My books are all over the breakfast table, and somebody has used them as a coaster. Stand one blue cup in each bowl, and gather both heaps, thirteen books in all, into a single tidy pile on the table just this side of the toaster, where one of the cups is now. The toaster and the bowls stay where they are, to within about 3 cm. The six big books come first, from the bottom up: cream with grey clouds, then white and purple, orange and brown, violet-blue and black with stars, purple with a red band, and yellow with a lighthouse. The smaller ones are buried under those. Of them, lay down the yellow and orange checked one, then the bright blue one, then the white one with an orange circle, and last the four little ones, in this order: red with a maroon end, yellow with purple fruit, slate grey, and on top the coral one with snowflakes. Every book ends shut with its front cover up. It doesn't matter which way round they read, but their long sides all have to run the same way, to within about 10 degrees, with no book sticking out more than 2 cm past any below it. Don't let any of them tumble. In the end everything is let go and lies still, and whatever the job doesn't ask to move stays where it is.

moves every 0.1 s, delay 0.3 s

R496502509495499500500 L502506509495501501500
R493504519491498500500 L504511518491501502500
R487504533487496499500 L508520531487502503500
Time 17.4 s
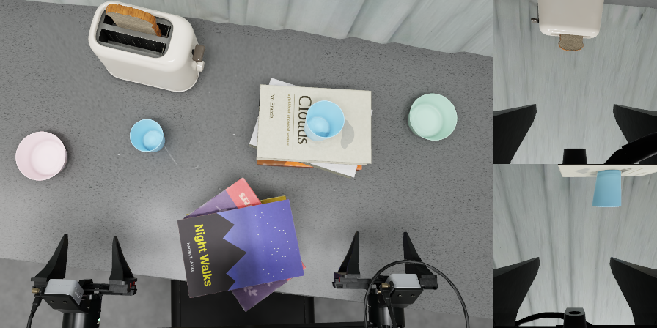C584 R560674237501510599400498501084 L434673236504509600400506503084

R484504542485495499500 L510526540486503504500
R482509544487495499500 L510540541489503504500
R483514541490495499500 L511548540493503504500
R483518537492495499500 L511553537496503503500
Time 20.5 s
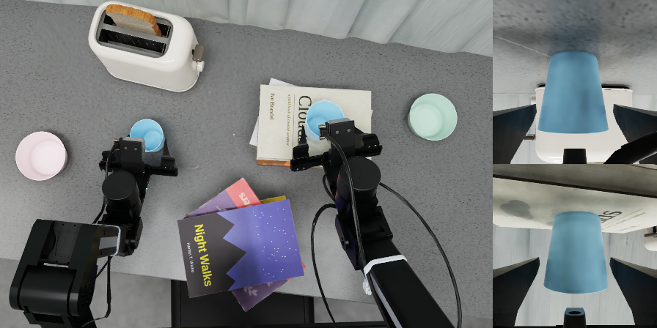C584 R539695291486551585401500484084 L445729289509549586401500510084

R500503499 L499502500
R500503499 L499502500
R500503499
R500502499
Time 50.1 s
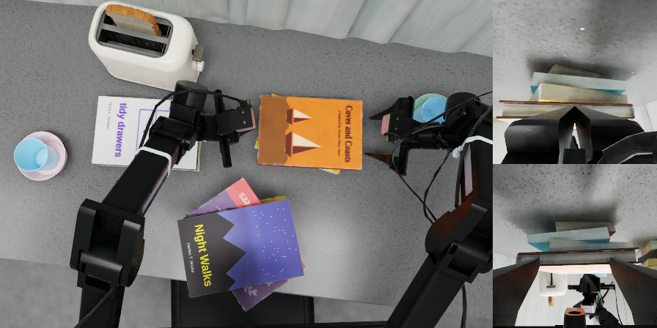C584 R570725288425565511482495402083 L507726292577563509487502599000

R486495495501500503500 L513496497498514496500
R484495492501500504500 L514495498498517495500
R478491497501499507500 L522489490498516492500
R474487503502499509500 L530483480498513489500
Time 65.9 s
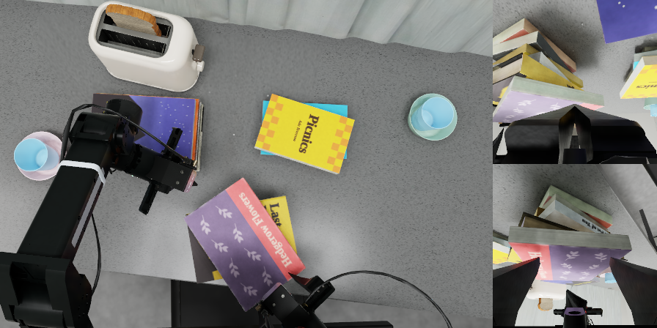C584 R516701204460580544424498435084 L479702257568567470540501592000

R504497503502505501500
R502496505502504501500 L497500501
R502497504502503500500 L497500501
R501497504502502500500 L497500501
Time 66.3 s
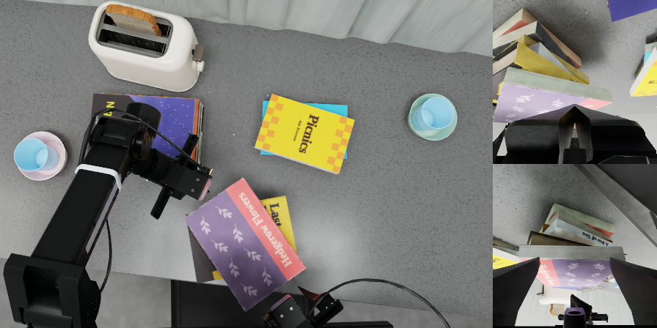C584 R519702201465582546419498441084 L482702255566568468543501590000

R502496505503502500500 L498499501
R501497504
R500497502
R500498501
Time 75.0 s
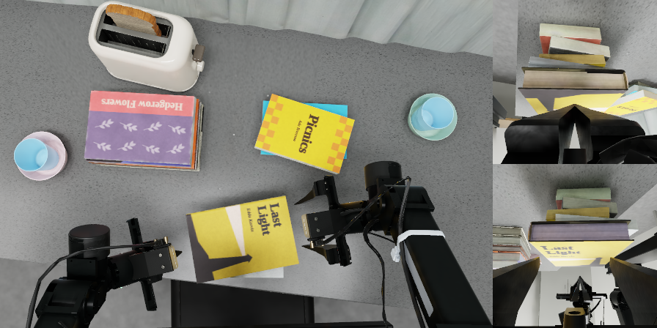C584 R529706237429569485517497402084 L469706224570569516475504597000

R502500496 L498499505502499501500
R502500496 L498499504
R501500497 L498498504
R501500498 L498498504
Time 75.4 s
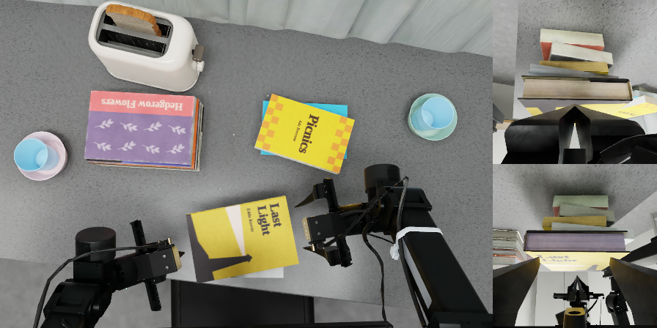C584 R530708237429569485518497402084 L469708224570569517474503597000

L499499503
hold
hold
hold
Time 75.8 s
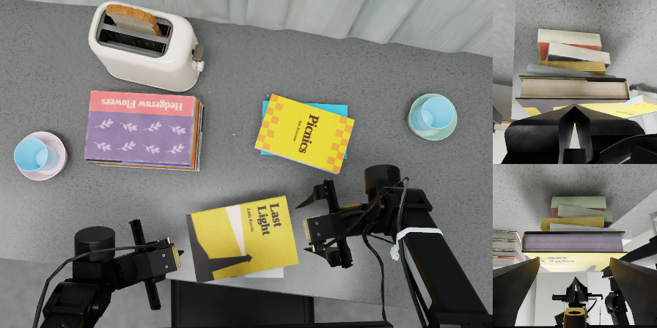C584 R530708236429569484518496402084 L469707225570570518473502596000

R499510501501500500500 L501508503502499500500
R498519502 L503517504
R494524502 L505523503
R492523501 L507523502
R488513499500501501500 L510513501501500498500
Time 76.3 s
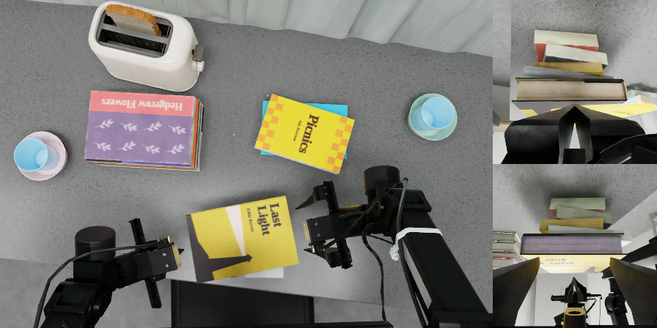C584 R530711236429569484519496402084 L469710225569570519473500596000

R486504498499501503500 L513503501501501497500
R483495497498501507500 L516493501502503494500
R480489496498500511500 L518487500502506491500
R474480494497500515500 L524477498504509486500
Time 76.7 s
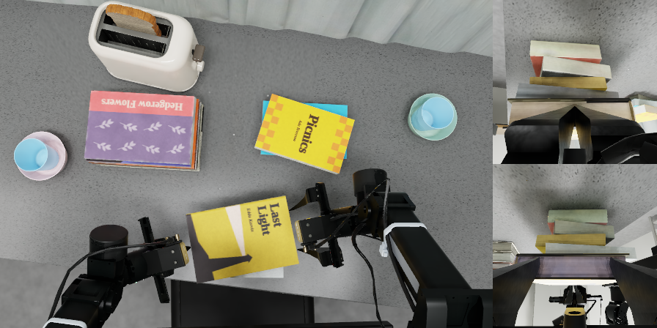C584 R527717235430570484518496402084 L472716226570569520473499596000

R468473493496500519500 L529468498505511482500
R468455491496501519500 L528451493504512482500
R468438489496501520500 L526435488503512482500
R454435504496502521500 L514436502503511482500
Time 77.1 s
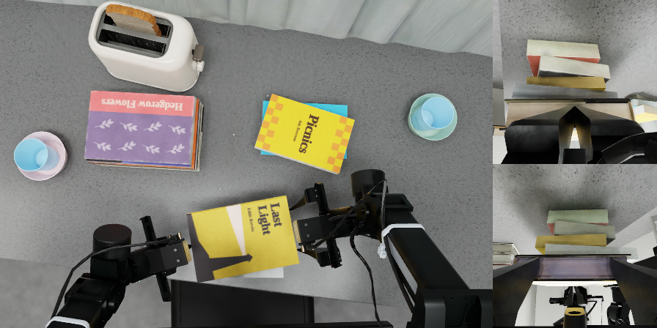C584 R527717235431570484518496402084 L472716227568570520472499596000

R440442518496502521500 L502446516501510481500
R428453531498502522500 L492459533501508480500
R424459537499501523500 L491466540501508478500
R421463539499500523500 L491470543501506478500
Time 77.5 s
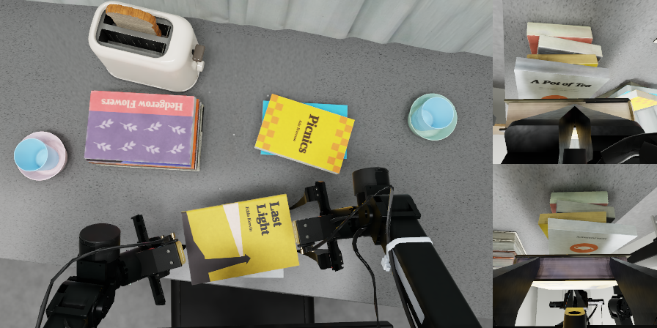C584 R522705238432572486516496401084 L467704231567571521471498596000

R421462537499499523500 L493470543500505477500
R420461536501498522500 L496469544500504476500
R420462534502497521500 L499469544500504475500
R420463533502496519500 L501469544499503475500
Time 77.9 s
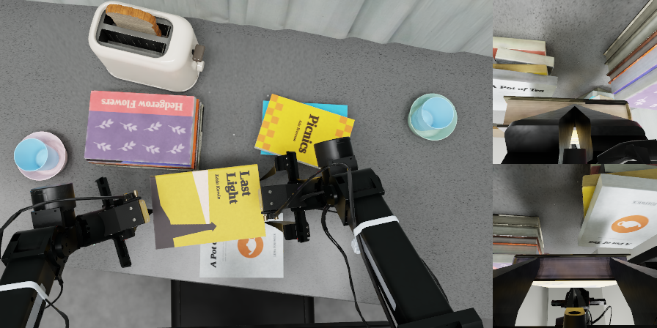C584 R506702255430571491510497400084 L450702251565572522469499595000

R420464533503496518500 L504469544498503474500
R419465531503495517500 L507468545498502474500
R418466530503495517500 L509469545498502474500
R421473526504494517500 L514476542499502474500
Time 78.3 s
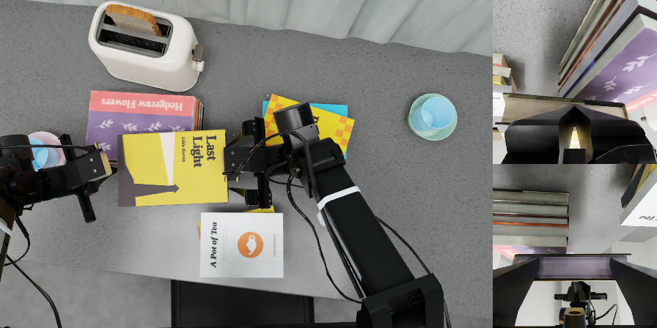C584 R488699271428569497503498400084 L432701271564573524467499594000

R423479521504493516500 L518485539499502474500
R439492507504492515500 L531496521498503475500
R454501494504491514500 L542502504498504476500
R466500489503492511500 L544497496498504478500
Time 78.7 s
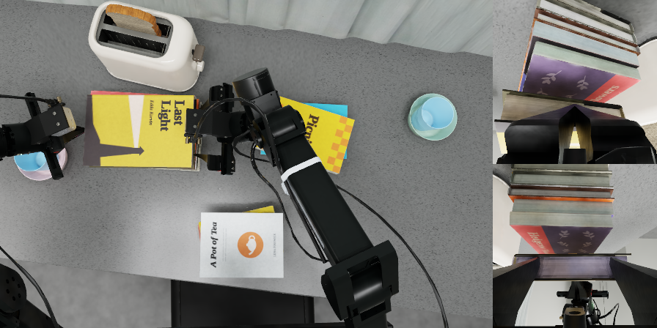C584 R473699288427568502497500400084 L417702291563573526464497593000

R470495492503493510500 L540492497499504480500
R474492494503494509500 L535491497499503483500
R478494495502495508500 L530496497498503485500
R487497498501497506500 L520499498499502489500
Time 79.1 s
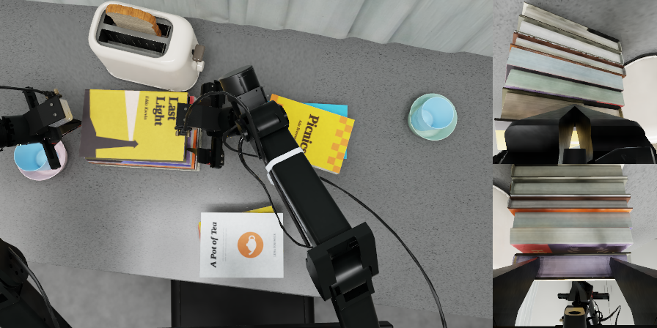C584 R471707288429570502495498400084 L415708292564573525463500593000

R496501501501499503500 L510501499499501492500
R504504502500500501500 L501502499499500494500
R513506503500501500500 L492503499499499497500
R513497503 L489497499
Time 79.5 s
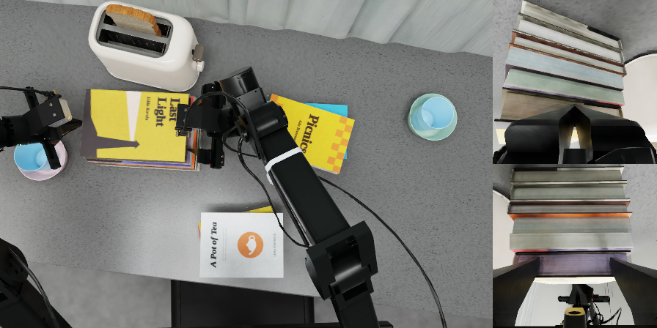C584 R472708288429570502495497400084 L416708292565571526463500593000

R511488504 L490492499
R502487503 L496495497
R497493502 L502502496498500498500
R496498501 L503506496498500498500
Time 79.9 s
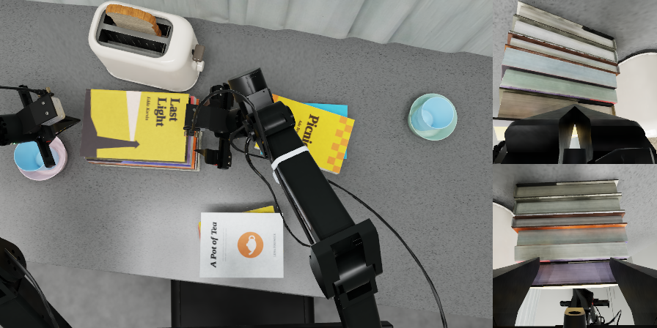C584 R477708288430571502493496400084 L412706293566570528462499593000

R496498502 L503505497
R495498502 L502502498
R495498502 L502502498
R496499502 L502502498
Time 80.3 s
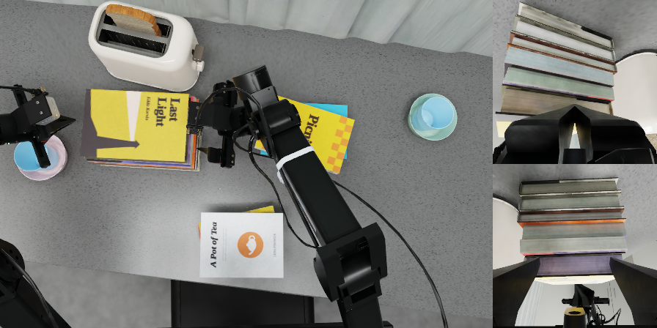C584 R477707288430571502493496400084 L412706293566570527462499593000

R498500501 L502502499
L502501499
L501501499
hold
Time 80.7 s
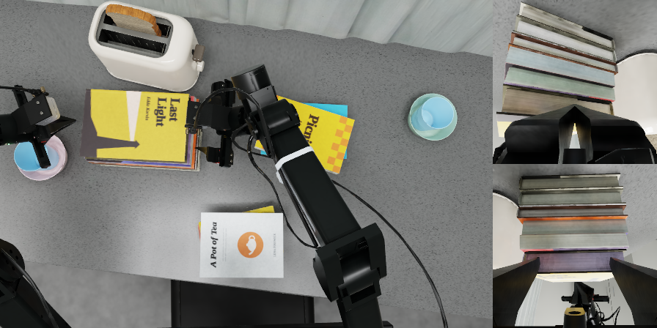C584 R476706289429570502494497400084 L412706293566570527462500593000

hold
hold
hold
hold
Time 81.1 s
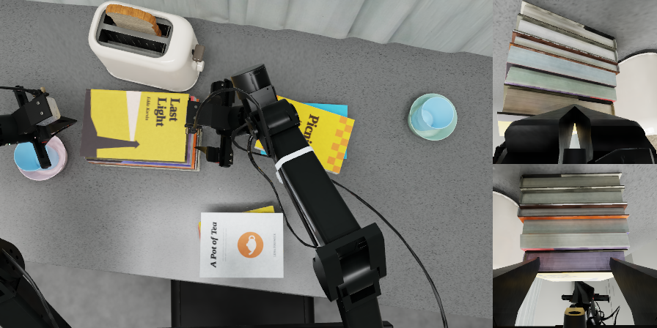C584 R476706289429570502494497400084 L412706292567570526462501593000

R501489499 L501491500
R502478499 L502481500
R520469497499502500500 L521471500500502501500
R537463495500503500500 L540466501500503502500
R559477493500506500500 L563477503499504503500
R571493491500506500500 L572493503498503504500
R573501490500506500500 L573502504498502506500
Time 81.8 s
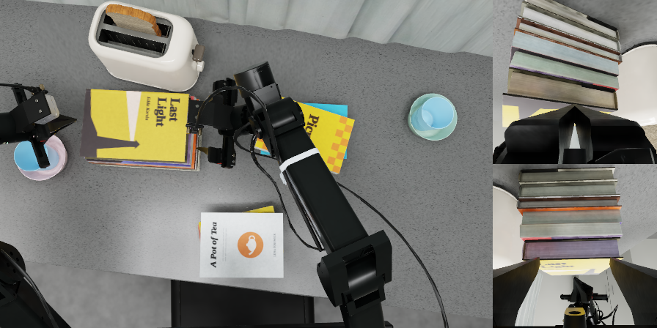C584 R482697287429570503493496400084 L419698292568570525465501594000

R571499491501505500500 L572501506500501506500
R569497491501505500500 L571498507501501506500
R570498489501505500500 L571498507501501506500
R570499487500505500500 L571499507501501505500
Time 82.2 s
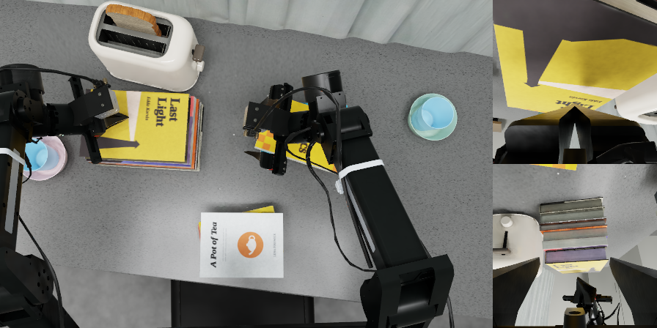C584 R509696285429570508483495402084 L449697293566573517471504596000

R570498487500504501500 L572499507501501505500
R568498487500504501500 L572500508501501505500
R568499487500504501500 L572503507500501505500
R560515490500504500500 L564518508500500505500
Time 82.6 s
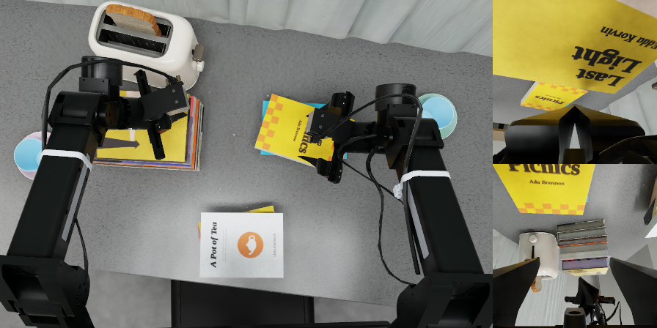C584 R537696282430570515475496403084 L478697294563576514477502597000

R553531493500503500500 L556534509499500505500
R530547498 L530552511500499504500
R511555503 L510559512501498503500
R500545505 L498546514503497501500
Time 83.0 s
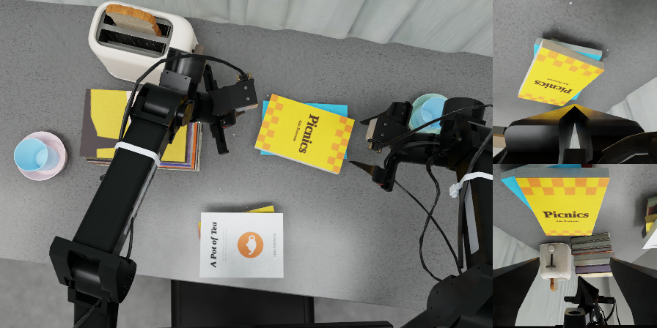C584 R562702279431570520468496405084 L505703296560579510481502598000

R499534504 L496534515503497501500
R500515503 L499514511503498500500
R500504500 L501503508503499500500
R499498499 L501497507503499500500
